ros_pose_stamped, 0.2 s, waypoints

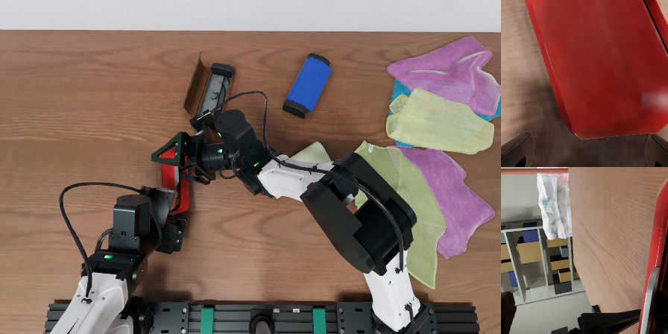R 314 201 110, -2 96 -27, -2 -28 -96, 91. L 209 218 23, 51 -12 -85, -24 -97 0, 74. Camera 60 33 796, 34 -1 -94, 0 -100 1
right_pose: {position: {x: 0.3145, y: 0.2006, z: 0.1103}, orientation: {x: -0.798, y: 0.000, z: 0.014, w: 0.602}}
right_gripper: {position: 0.0910}
left_pose: {position: {x: 0.2094, y: 0.2177, z: 0.0232}, orientation: {x: 0.956, y: -0.116, z: 0.268, w: 0.031}}
left_gripper: {position: 0.0739}

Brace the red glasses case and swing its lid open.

right_pose: {position: {x: 0.3145, y: 0.1856, z: 0.0953}, orientation: {x: -0.798, y: 0.002, z: 0.010, w: 0.603}}
left_pose: {position: {x: 0.2044, y: 0.1977, z: 0.0282}, orientation: {x: 0.954, y: -0.013, z: 0.298, w: 0.002}}
left_gripper: {position: 0.0910}
